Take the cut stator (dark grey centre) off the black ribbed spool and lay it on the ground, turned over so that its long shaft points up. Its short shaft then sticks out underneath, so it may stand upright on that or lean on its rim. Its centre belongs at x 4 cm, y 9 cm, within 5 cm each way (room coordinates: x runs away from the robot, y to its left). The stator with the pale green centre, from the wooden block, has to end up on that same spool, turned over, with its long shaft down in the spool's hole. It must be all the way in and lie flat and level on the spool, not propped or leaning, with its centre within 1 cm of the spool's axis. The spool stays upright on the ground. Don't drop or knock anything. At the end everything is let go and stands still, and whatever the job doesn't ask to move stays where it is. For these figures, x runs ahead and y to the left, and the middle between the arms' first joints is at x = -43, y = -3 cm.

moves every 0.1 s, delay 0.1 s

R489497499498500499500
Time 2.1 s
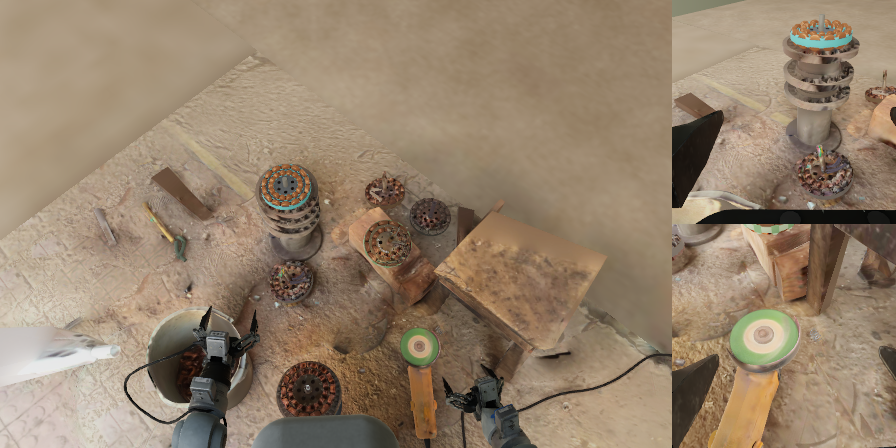C563 R576839325475559577595499531102e611746193 L441796354507523597600500492102e426776189

R477495498495501499500
R465490498494500499488
R461488498494500499488
R461486499495500499492
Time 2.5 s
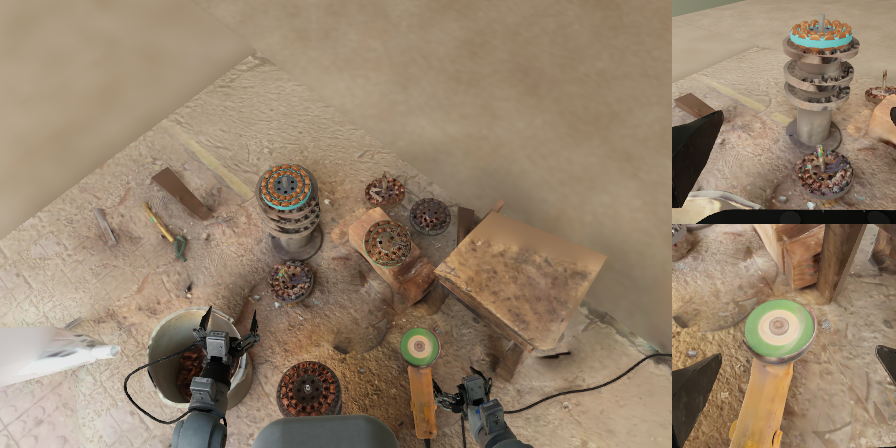C563 R568838323478566572595499530096e611747193 L441796354507523597600500492102e426776189

R461486500495500499491
R461487500494500499492
R459486500494501500494
R473489502e504512513
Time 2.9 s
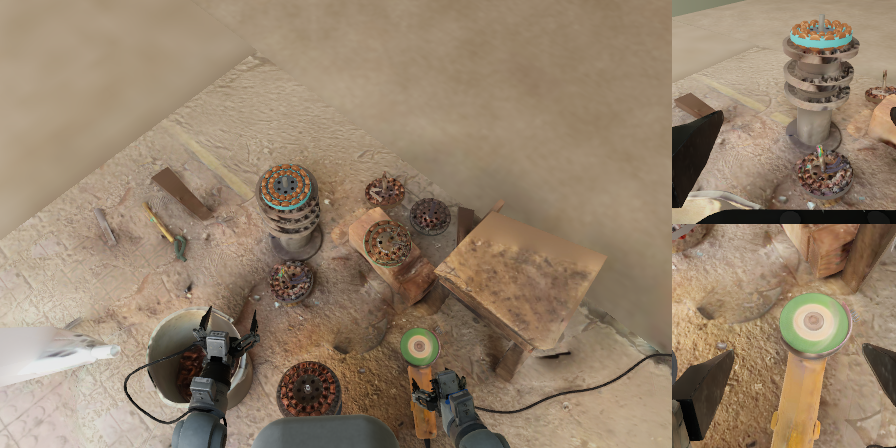C563 R554835321481574565596499529084e608753195 L441796354507523597600500492102e426776189

R473489501497500501492e507512518
R470492498494499498492
R458487499494500499495
R473489502e527508545
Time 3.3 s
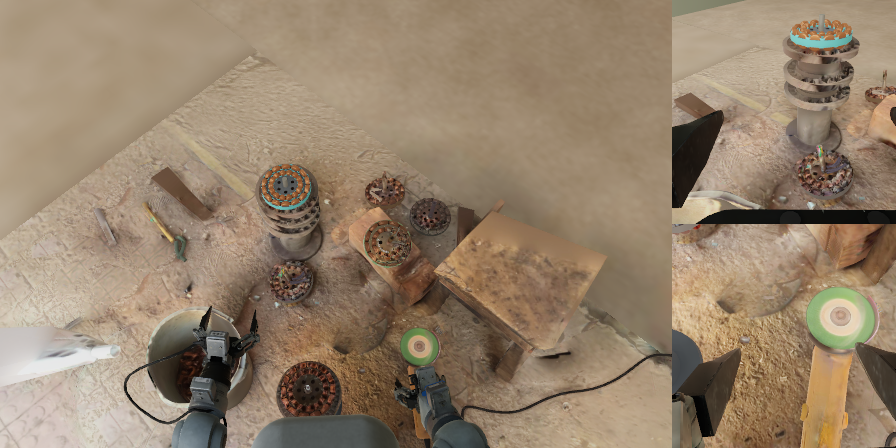C563 R543832320484579559596500527077e608761202 L441796354507523597600500492102e426776189

R473490500498497499492
R468492497495499499492
R460488498494499499494e507526575
R474490502497499499500e506514556
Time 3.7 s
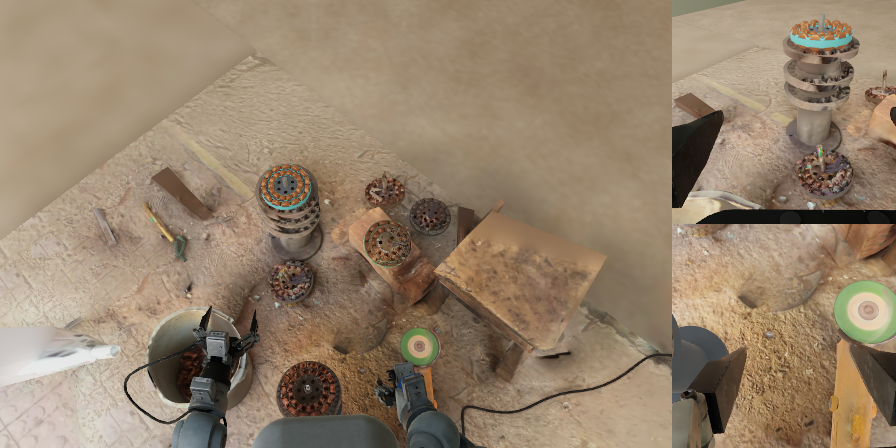C563 R532829319486584553597501526069e614768223 L441796354507523597600500492102e426776189

R474489503498498499492
R470491499495500498493
R460489499494500499495e467534553
R475492502497499499500e483516542
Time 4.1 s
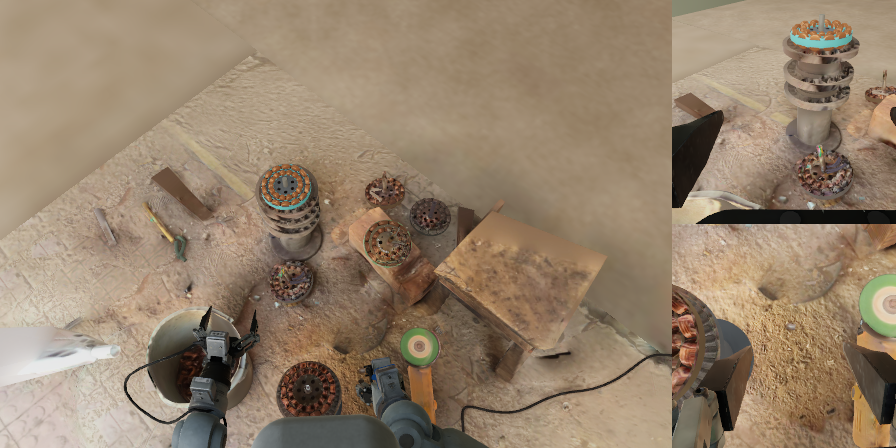C563 R518825317488589545597500525062e609778243 L441796354507523597600500492102e426776189

R477493503498498502492
R487498500498499501492
R493498501499501498494e525462585
R485497499496502496500e513384705
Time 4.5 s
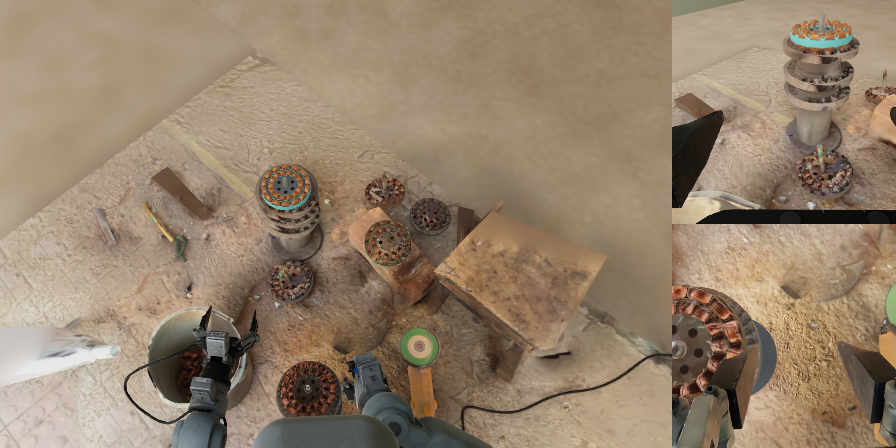C563 R510824316484590541596505526054e603777264 L441796354507523597600500492102e426776189

R482493503495501492500e475364714
R498497506496502490500e467379664
R503497512497503487492e454396625
R497495515497503487492e445417590
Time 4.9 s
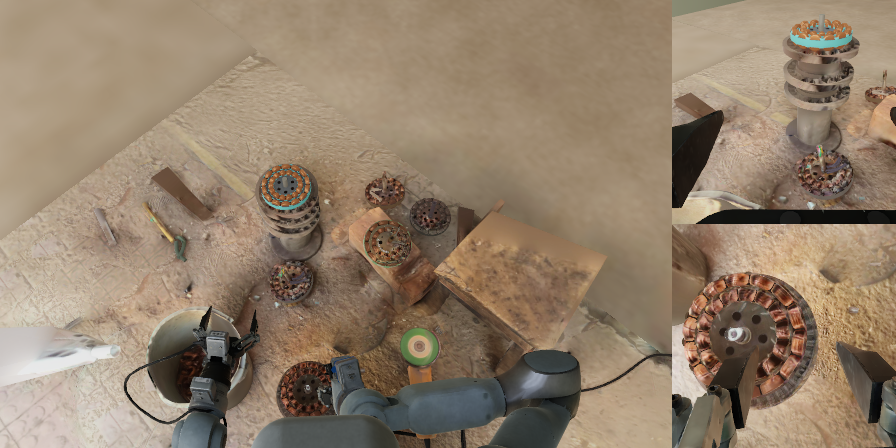C563 R499822312483593533596508526052e600758303 L441796354507523597600500492102e426776189

R479489515498501492495e445450554
R482492509
R480494505498501499492
R477495500495501498492e469484516
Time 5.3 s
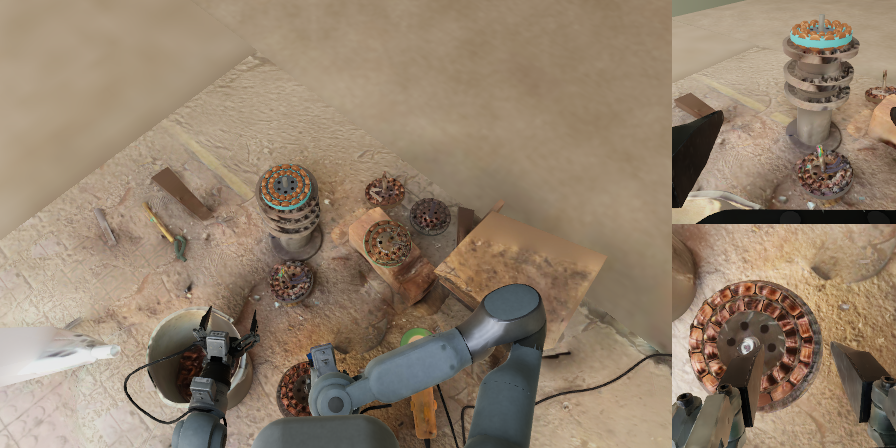C563 R493819314494596528597499524044e581737326 L441796354507523597600500492102e426776189

R473493502496501499495e467479517
R480494506498501499500
R485497503498501499500
R490502502e484482508
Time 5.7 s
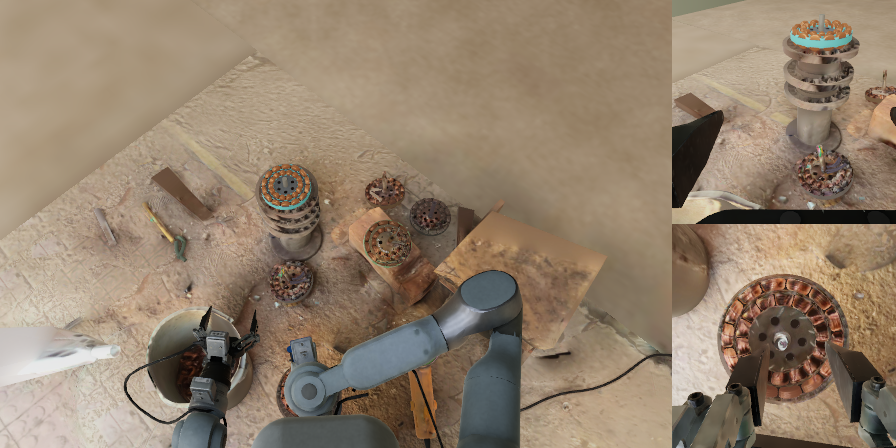C563 R485817313495597523597499523039e572733330 L441796354507523597600500492102e426776189

R493507501499500500500e486478508
R497507504
R498507503499500499500
R497507501e491492503
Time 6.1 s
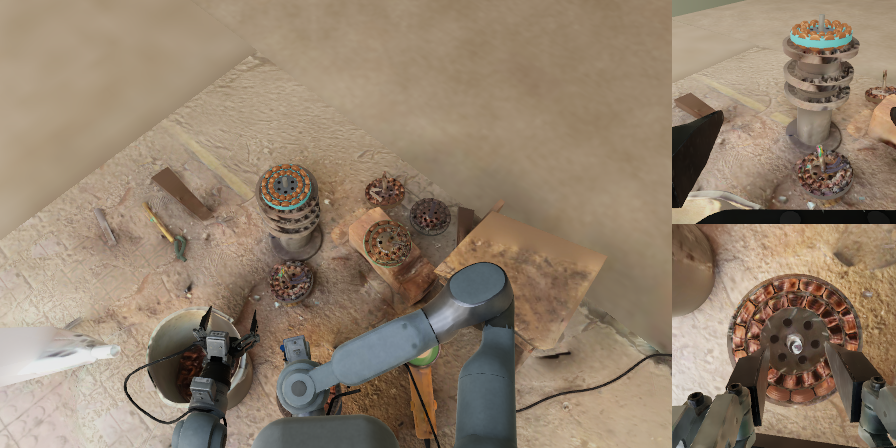C563 R481820314495598521597500524039e567728333 L441796354507523597600500492102e426776189

R497507500e490491503
R497506502
R498504501
R499502501
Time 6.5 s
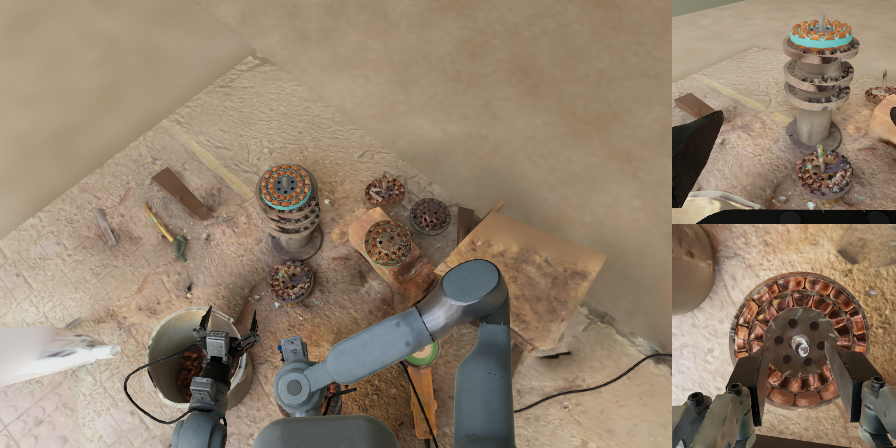C563 R480822314495598520597500524039e565727333 L441796354507523597600500492102e426776189

hold
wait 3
R503509497499501499500
R505517495
R504513496
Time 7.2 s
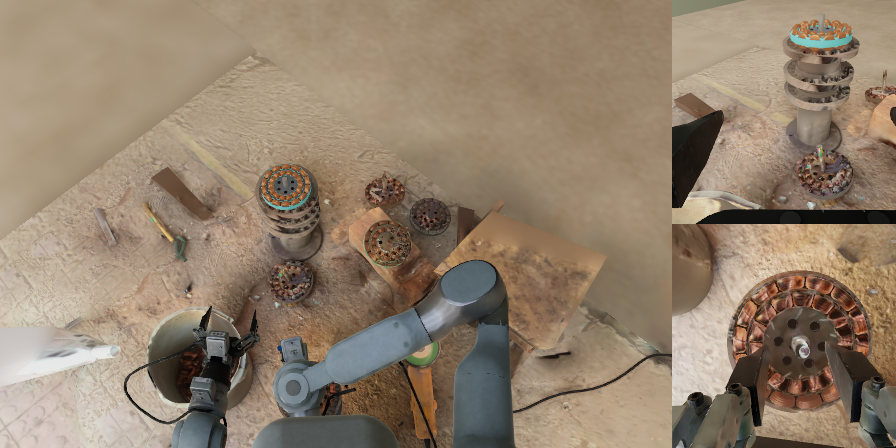C563 R481824313496598520597499523039e564728333 L441796354507523597600500492102e426776189

R503512497
R501514499
R502515498
R502511499
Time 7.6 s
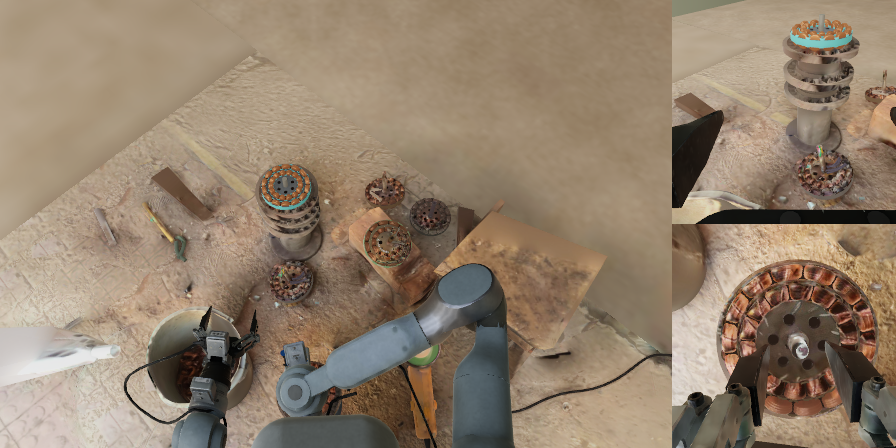C563 R482830312496598520597499523039e564731332 L441796354507523597600500492102e426776189

R501509499
R501506500
R501505500
R500506500
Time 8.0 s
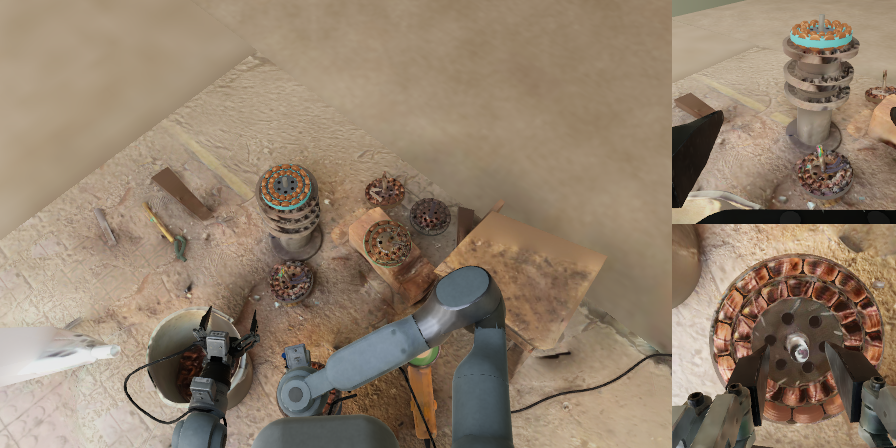C563 R482833312496598520597499523039e564733332 L441796354507523597600500492102e426776189

R500508500
R500507500
R501504500
hold
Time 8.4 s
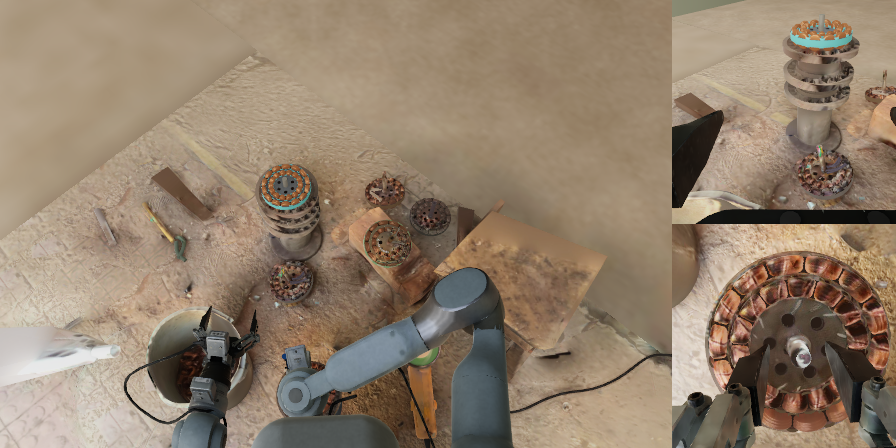C563 R482836312497598520597499523039e563734332 L441796354507523597600500492102e426776189

hold
hold
R500500500500500500461
R500500500500500500461
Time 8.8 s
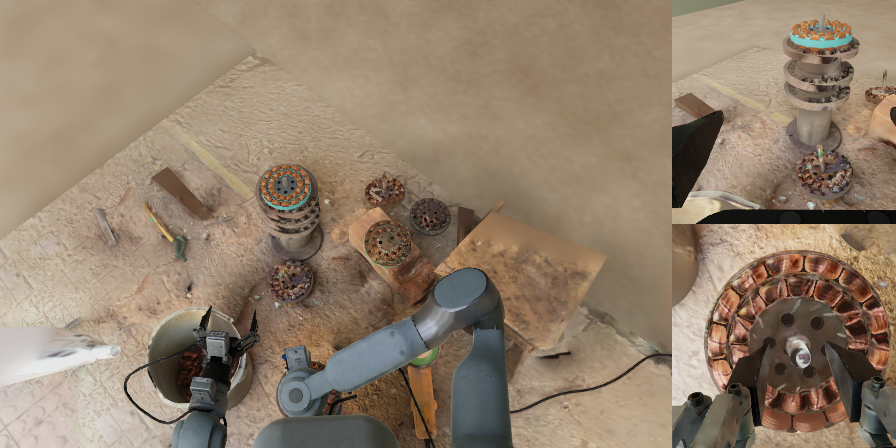C563 R482836312497598520597499523033e564734332 L441796354507523597600500492102e426776189

R500500500500500500474
R499500500500500501488
R500500500500500501488
R499500500500500500488
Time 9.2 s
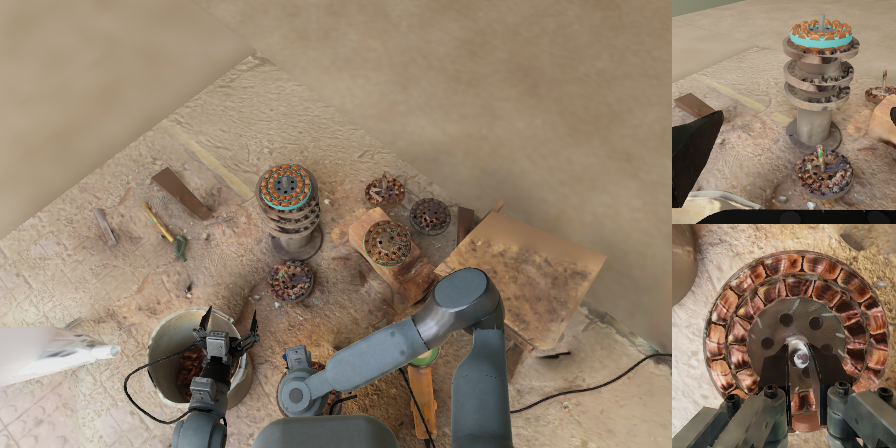C563 R482836312496598520597499523013e564734332 L441796354507523597600500492102e426776189

R499494498
R500489496
R500480497 Le488497502
R497472500 Le485496502
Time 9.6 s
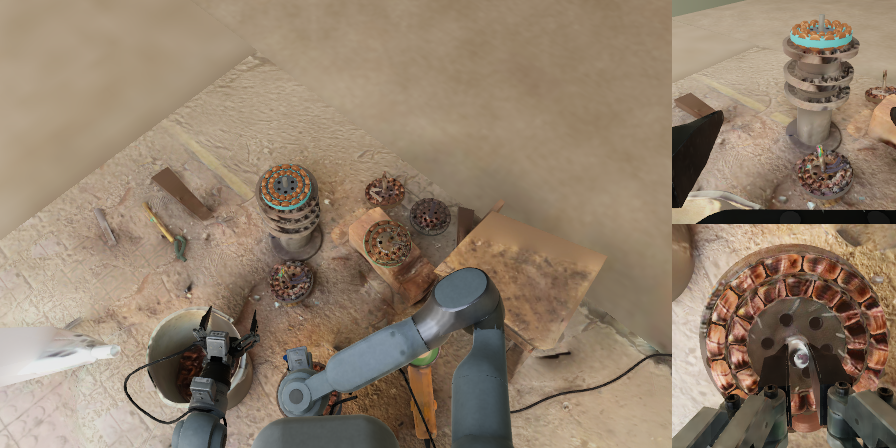C563 R483834310498598519597498522013e564733332 L441796354507523597600500493102e425776189

R495470503
R497471503
R497471502
R497471503 Le488497502
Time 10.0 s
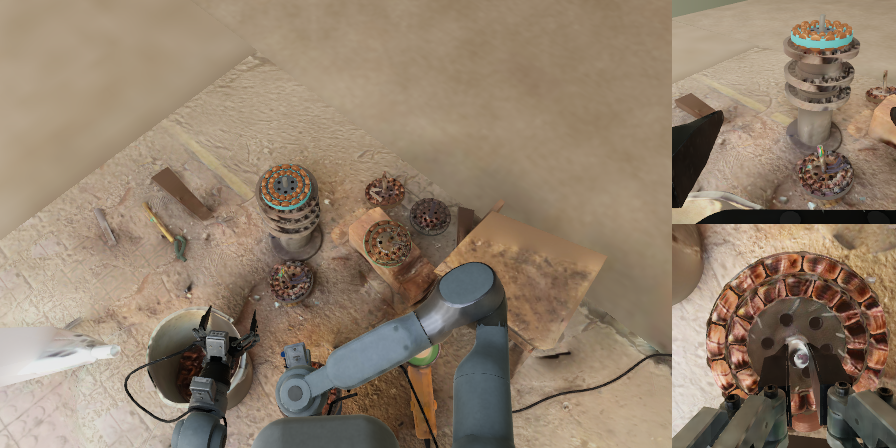C563 R483825310498598519597498522013e564729333 L441796354507523597600500492102e422775189

R497470503 L501500500498502497500e485496503
R498469503e502478503 L503500499496504494500
R498464504501499503490e509476502 L502498500494505490492
R498460506501499505490 L502497500492507488492
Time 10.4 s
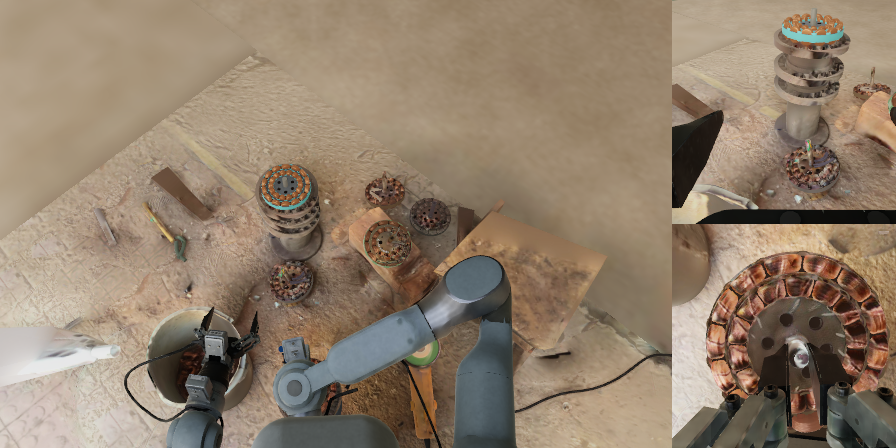C563 R483815310497598518597499522013e567723333 L443797353513527595599492488101e419775190

R499470512500500512490 L501495501492508488489
R500483516500501517490 L500495501492507488493
R504490517499502518490 L500497501492507487491
R504491514498501519490 L500498501491507487494e469494516
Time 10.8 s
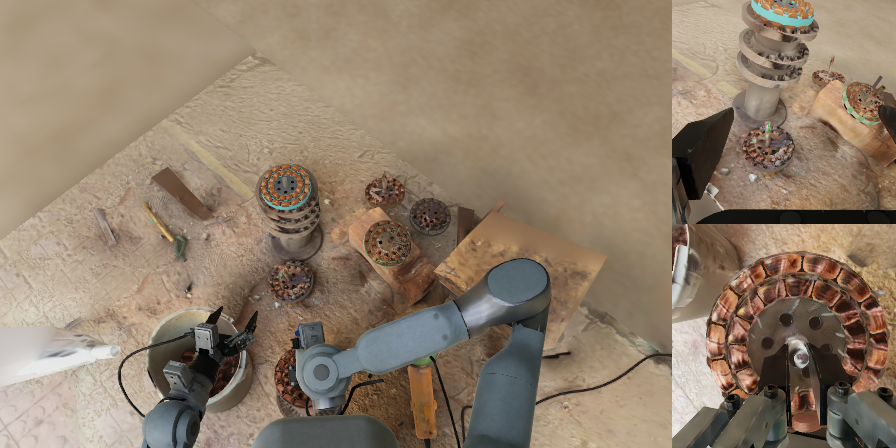C563 R483806315480597517596516521013e583720329 L446796352531535589593470479089e413775194

R503490515498501520490 L499499501491507488491e462490518
R503490516498502519490e557518458 L500500501491508489493
R502490515498502519490e550519456 L501501501491508487490
R500489515498502520490 L500500502491507487493e467488521
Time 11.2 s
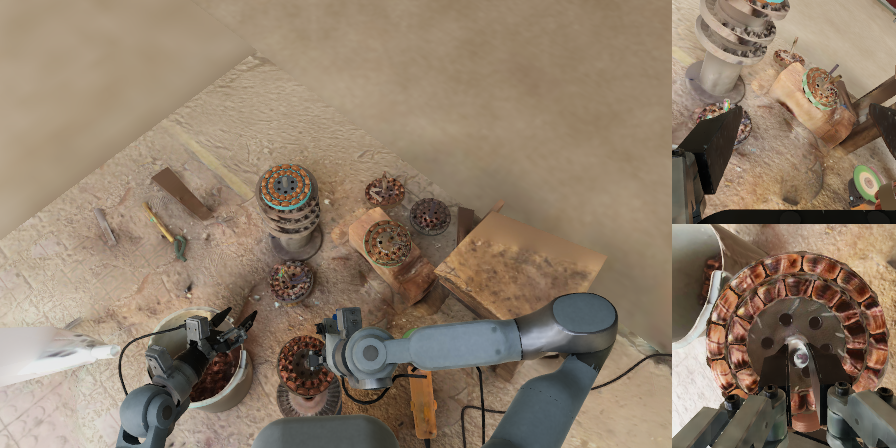C563 R485805321456589514589541519013e608725314 L449796351549538579581448474079e402773200

R501489516498502519490 L499501501491507487491e461481521
R503489519498502519490 L500503500490508489494
R502489520498502519490 L502504500490508488491
R502489520498502519490 L502501501491507487493e466477526
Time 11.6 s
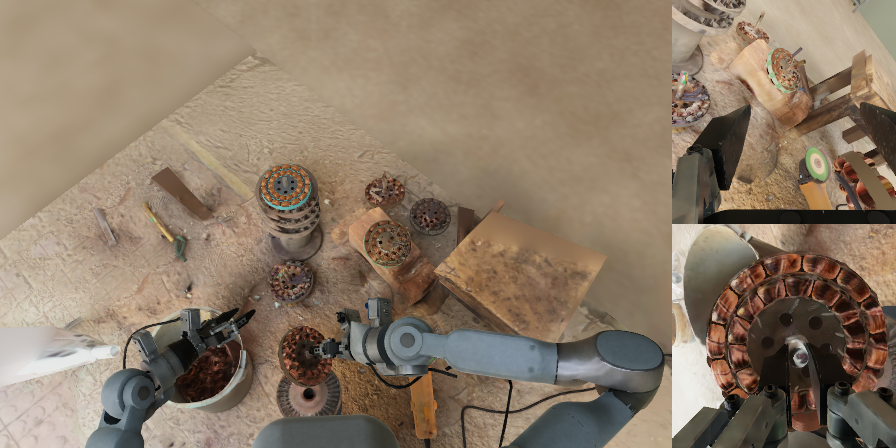C563 R486803327434574511575564515013e622728299 L451795350565535567566429473070e390768209

R502488520499502520490e515508473 L501503500490508487490e461469528
R502488520498502520490e511510477 L501505499489508488493
R502488520498503520490 L501505500489508488491
R502487520498503520490 L502504500490508487494e471469537
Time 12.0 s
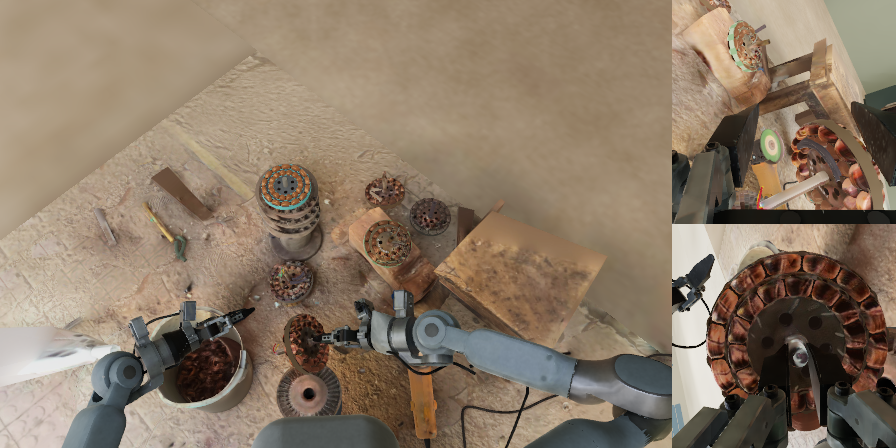C563 R488801333417555510556582510013e628731289 L453794349580528554545414477059e378759220

R502486519498502520490 L500505500490508488491e473467540
R502485519498502520490 L501507499489508489493
R501485520498502519490 L501506500490507489490
R500485517499501518490 L500506501491506490493
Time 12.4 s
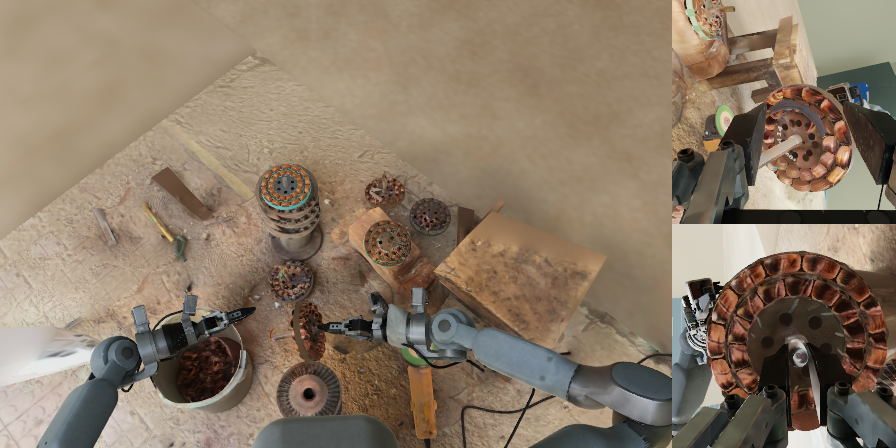C563 R490800339406532510533594505013e628735286 L456793348590516540524404485049e369748235

R499485513500501514490 L498506501493505494500e491480533
R499485512499501512490 L498505501495504495494
R497483511499501512490 L499503501495503495495
R497482511500501512490 L498504500495503496500
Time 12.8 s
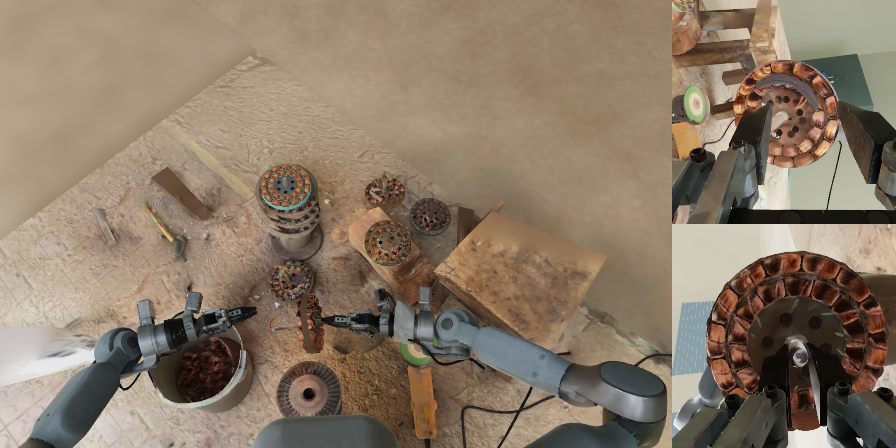C563 R491799343402518511518598502013e626739287 L457793347594507532510401492042e366742248

R498483510500500511490 L497503500496503496500
R498483510500500511490 L497503501496503496500
R497482511501501511490 L498504501495503496500
R497482508501501508490 L498503502497501498500
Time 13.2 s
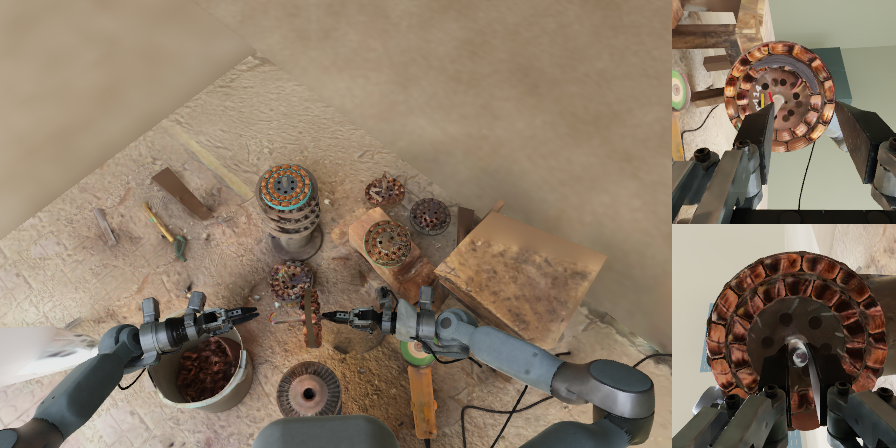C563 R491799346401505512505600501013e623743289 L458793347597500526500400499040e365738257

R497483505501500505490e499497505 L497504502
R496483504501500504490 L496502502
R496482504501500504490 L497501502
R496481504501500504490 L497501501
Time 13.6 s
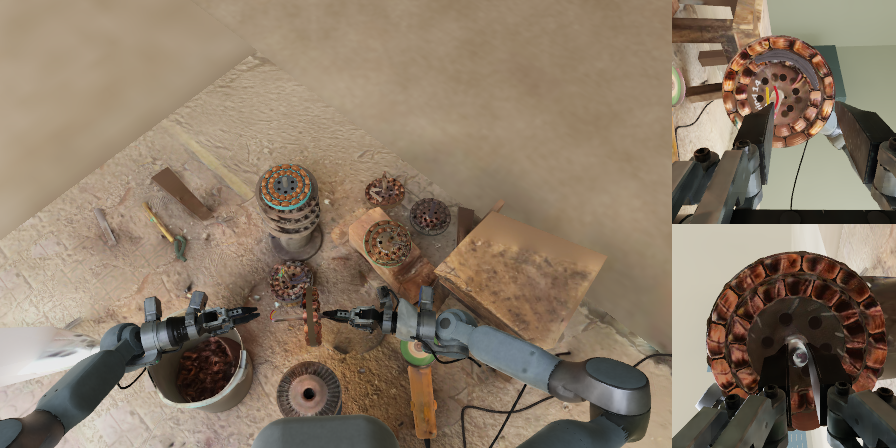C563 R492799347401505512505600500013e623743290 L458793347597500526500400500040e366737260

R496482504501500504490 L497501501
R496484503501500504490 L497501501
R497490501
R498496499
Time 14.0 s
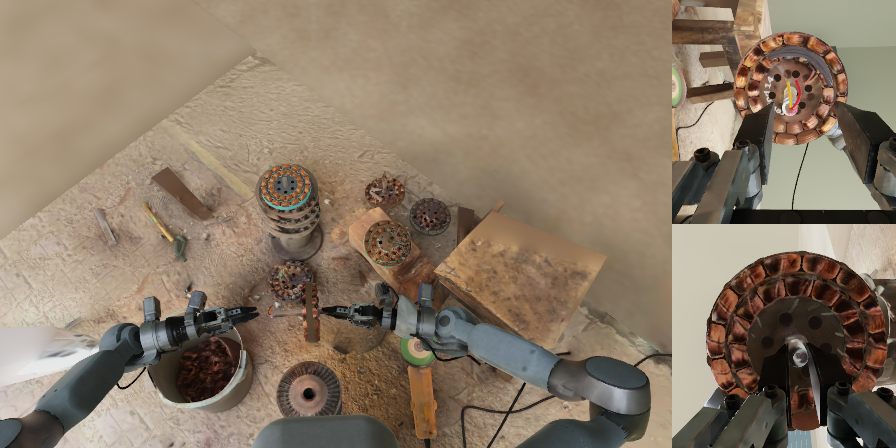C563 R491795348401502512502600501013e623743290 L457794347597500526500400500040e365737260

R499498500
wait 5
L514501500
L527503500
L534501499
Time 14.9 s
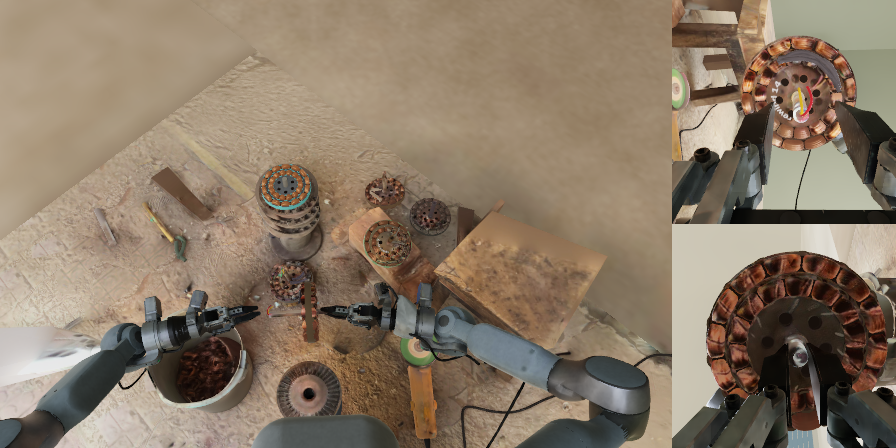C563 R491795348401501512501600501013e622743290 L460795348596502527502400500040e366737260

L530500499
L524498499e502500510
L520499499e502497510
L512500498
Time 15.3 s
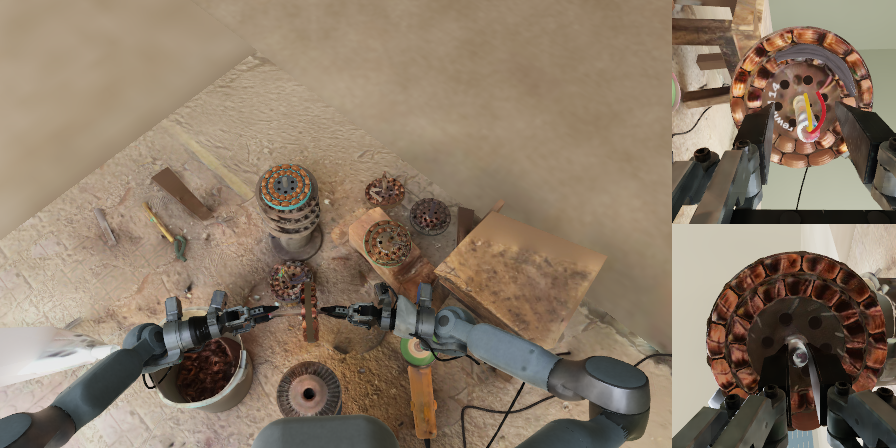C563 R490795348401501512501600501013e622743290 L471795348596501527501400500040e367739263

L510499499
L510499500
L511499499
L510499499
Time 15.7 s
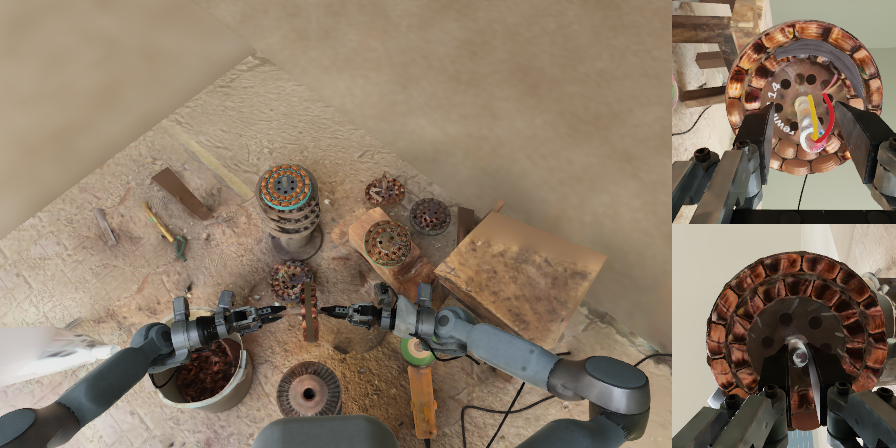C563 R490795348401501512501600501013e622743290 L474795348596501527501400500040e367739265

L509499500e501496509
L509499500e501495510
L509499499
L506499499
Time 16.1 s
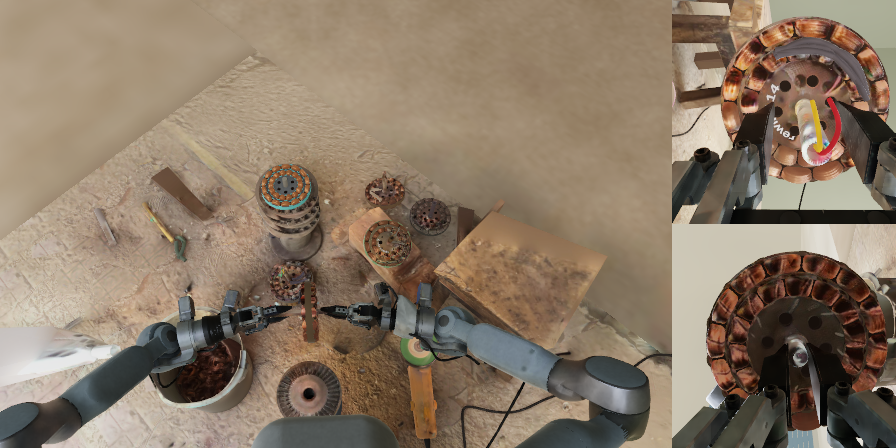C563 R490795348401501512501600501013e622743290 L478795348596501527501400500040e368738267

L503500499
hold
hold
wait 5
L501500500500500500461
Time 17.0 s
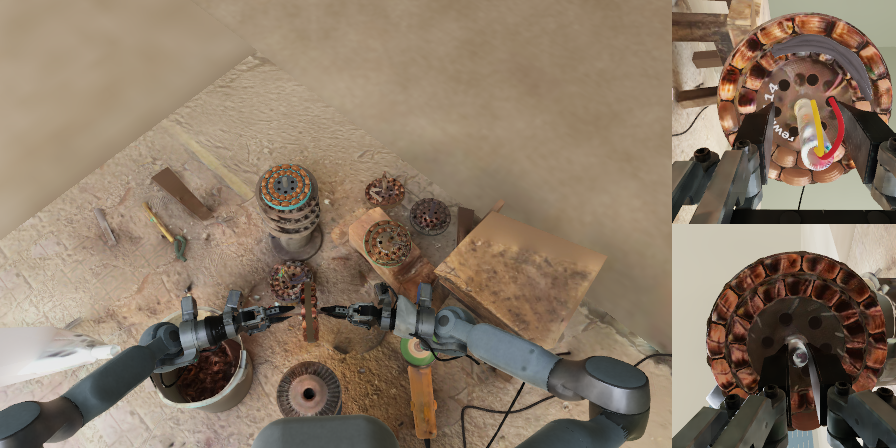C563 R490795348401501512501600501013e622743290 L478795348596501526501400500040e368739267

L500500500500500500461
L500500500500500500474
L500500500500500500489
L500500500500500500489
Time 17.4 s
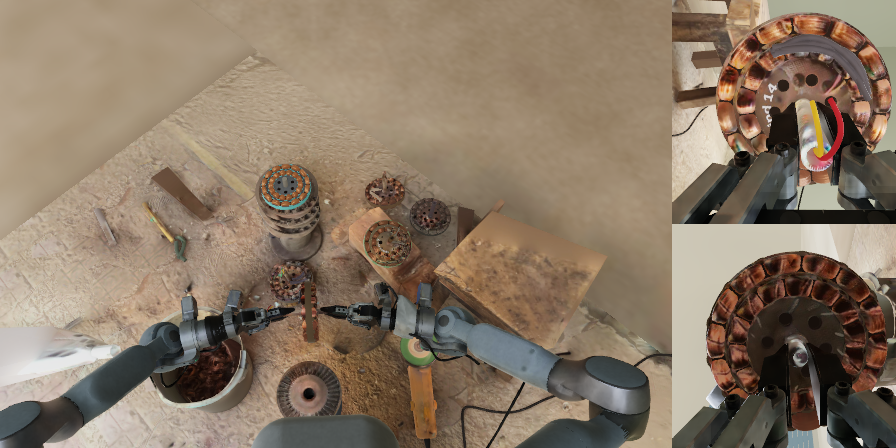C563 R490795348401501512501600501013e622743290 L478795348596500526501400500013e368739267

L500500500500500500489
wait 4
R500500500500500500524
R500500500500500500524
R500501500500500499519
R501504499 L501498499
R501505499 L502497499
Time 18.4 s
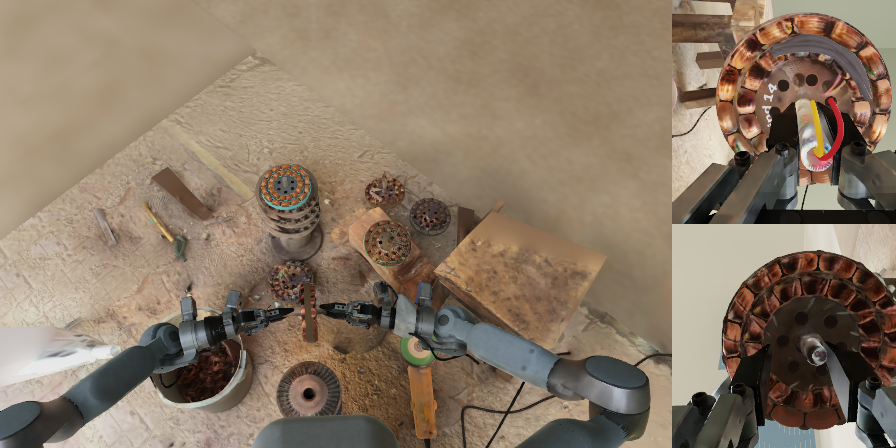C563 R490793348401500512500600501037e622743290 L478796348596502527502400500013e368739267

R501505499 L502496499
R501504500 L502497499
R501504500 L501497500
R514504500 L501497500
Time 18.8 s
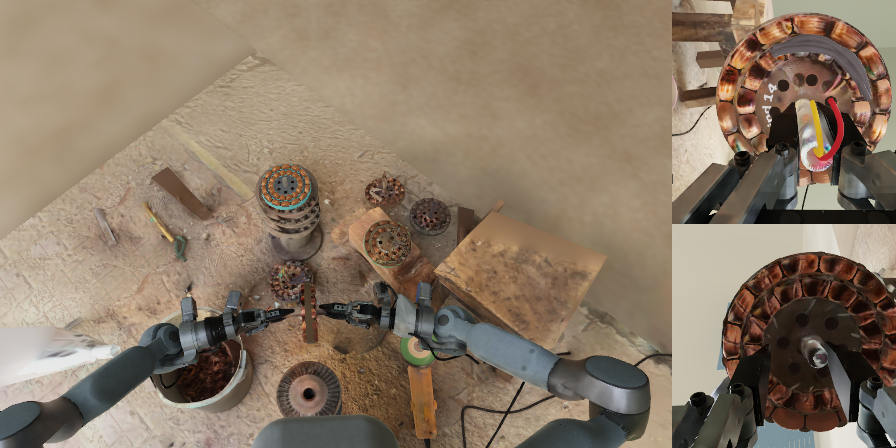C563 R490793348401500512500600501038e623743290 L478796348596502527502400500013e368739267

R526503501 L501497500
R535506507500501497500 L498501502500500503490
R537510511501502494500 L496506504500499506490
R535513510501501492500 L497503505501499506490
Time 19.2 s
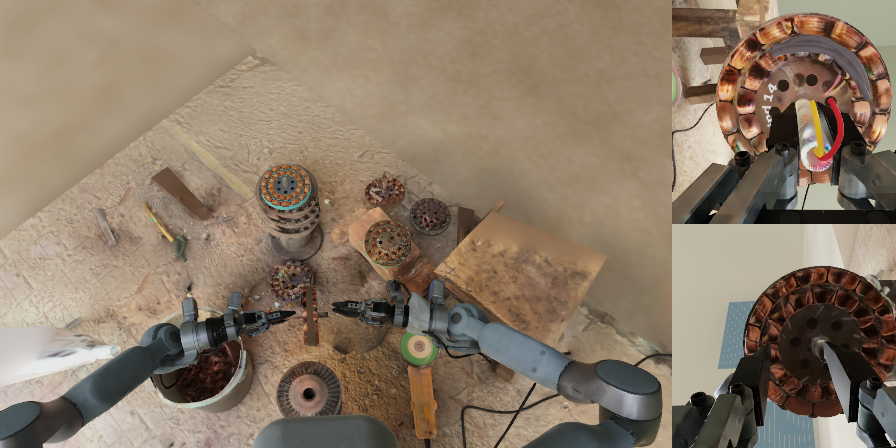C563 R499792349401501512501600502037e625740287 L478798347596505526505400501013e368738267

R528518517501502487500 L500503506501500509490e497486504
R521522526502503482500 L498509508500500514490e496483503
R513514518501502488500 L498503507501500509490
R512513518502501488500e501486507 L499502506501500509490
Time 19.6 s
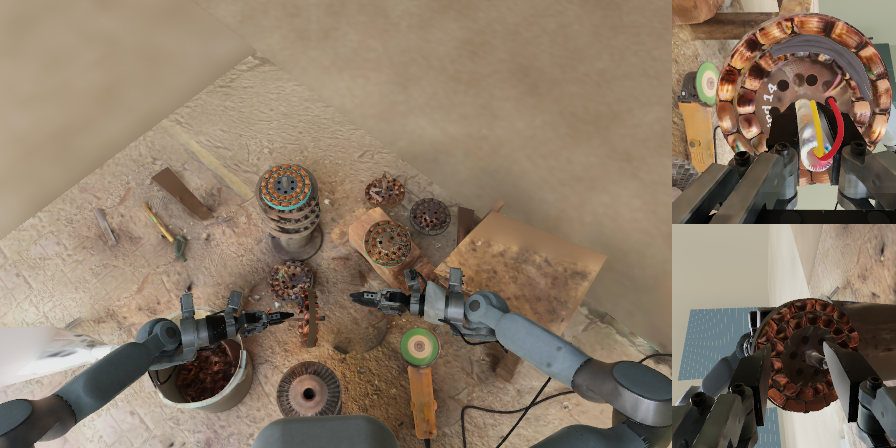C563 R509796358403517515518598505037e628734286 L476805348594523526523403502013e366733267

R516522523502502482500e500484509 L499509506501500514490
R512514518501502487500 L499503506501499509490
R512513518501502487500 L500502507501499508490
R516522522502502482500 L499509508501500513490
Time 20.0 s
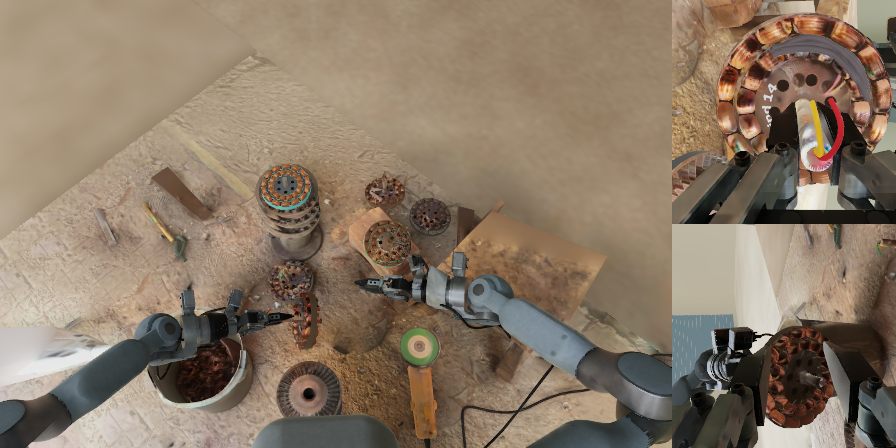C563 R512801365408534518535593507037e628730288 L475810349589537525538408503013e366731267

R511513516502501489500 L498504507501500509490
R510513517501501488500 L500502508501499509490e500491506
R517522524501503482500e494489514 L499509508501499514490e501491509
R512512519502502488500e495489512 L499505506501500510490
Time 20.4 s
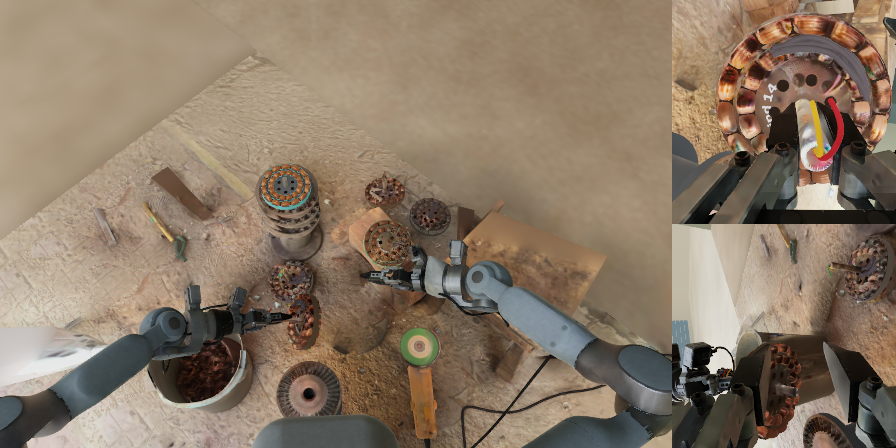C563 R516806373416550522553584508037e627727291 L473817350581553525554416503013e366729268

R513515518502501487500 L501504506501500509490
R518523524501502482500 L500510508501500514490
R512514518501502488500 L500505507501500509490
R513513518502502488500 L501504507501500509490
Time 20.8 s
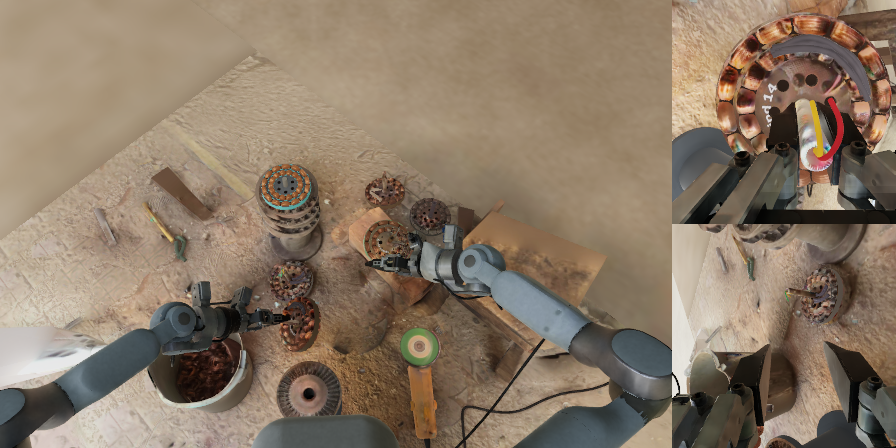C563 R520810382427564525568573510037e624724297 L472823351570567524569427504013e366728272

R520521524502503482500 L499511509500500515490
R512513517501502488500 L500506508501500510490
R513513518501502488500e489490516 L501504507501500509490
R521521525502503482500e483489522 L497512509501500514490
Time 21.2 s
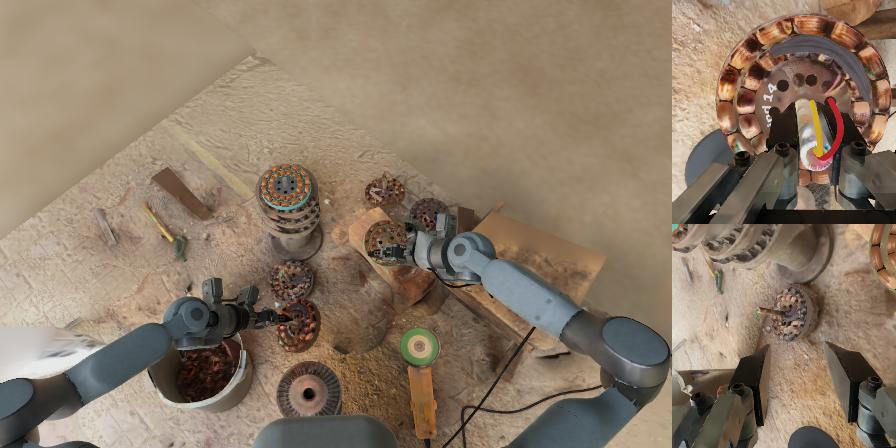C563 R524814390440574529579560510037e621722302 L471828352558578523580440504013e368729276

R514514518502501487500 L498507508501500510490
R515514518501502487500 L499506507501499510490
R523521525502503482500 L496512509501499515490
R513513518502501488500 L498508508501500510490e510498519
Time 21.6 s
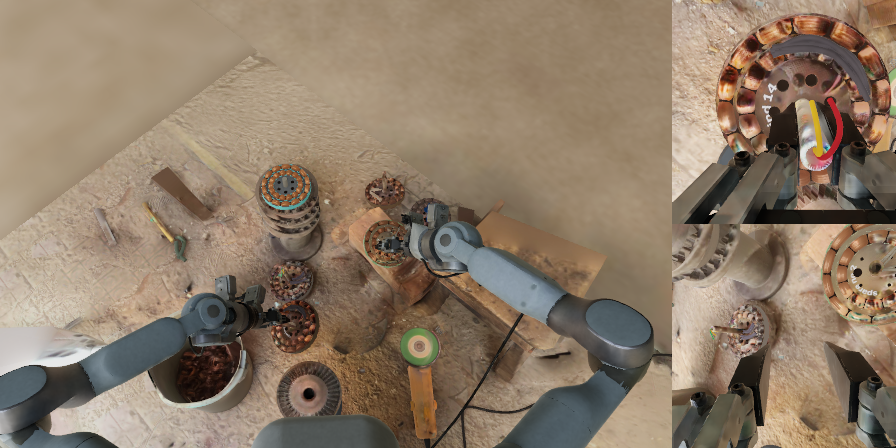C563 R529819399457584533590543509037e615719309 L469834353543588522589455504013e372730283

R516514519501502487500 L499508508501500510490e512499520
R524520526502503481500e474494523 L493513511501499516490
R514513518502502488500e480493517 L495508509501500511490
R517513518502502488500 L497508508501500511490
